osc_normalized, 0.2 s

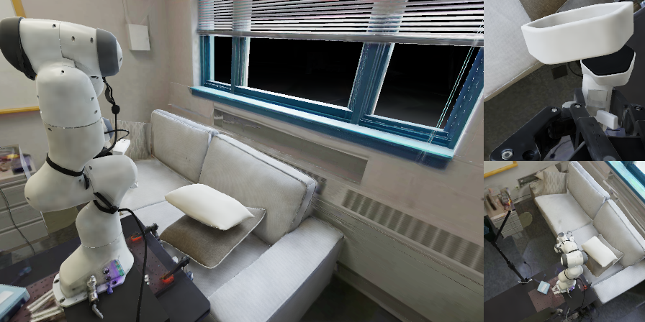R 143 336 482, 14 -8 -99, -56 -83 -1, 29. Camera -98 -675 1058, 65 62 -44, 71 -70 5

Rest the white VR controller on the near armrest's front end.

[-0.004, 0.001, 0.000, 0.001, 0.000, 0.007, 1.00]
